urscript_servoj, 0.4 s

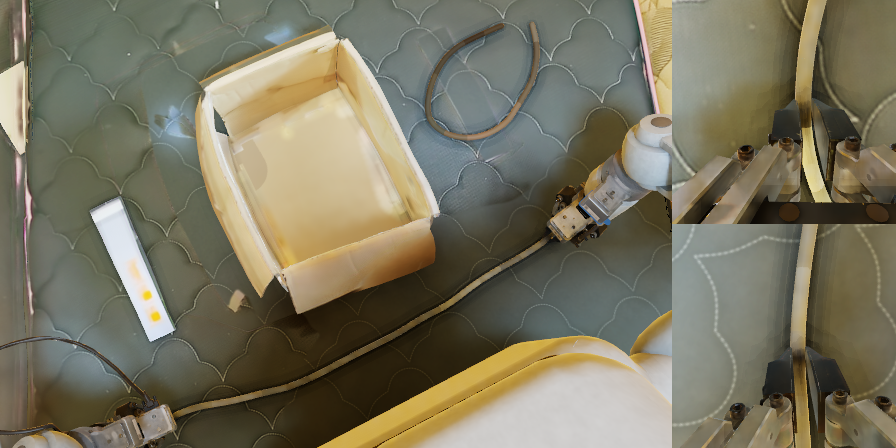R joints -78 36 9 76 -26 24 -53, 176 -378 12, -9 36 -93, 97 24 0, 10. L joints 83 -41 -12 -83 22 -8 51, 195 318 13, 0 -38 -93, -100 2 0, 10. Camera 145 43 1332, 16 -8 -98, -45 -89 0
servoj([-1.3684, 0.6356, 0.1543, 1.3259, -0.4505, 0.4175, -0.9201]) # right
rq_move(231) # right
servoj([1.4539, -0.7085, -0.2095, -1.4505, 0.3877, -0.1470, 0.8910]) # left
rq_move(230) # left

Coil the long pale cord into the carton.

servoj([-1.3971, 0.6172, 0.1772, 1.3382, -0.4050, 0.4252, -0.9060]) # right
rq_move(255) # right
servoj([1.4772, -0.6962, -0.2331, -1.4640, 0.3522, -0.1592, 0.8853]) # left
rq_move(255) # left
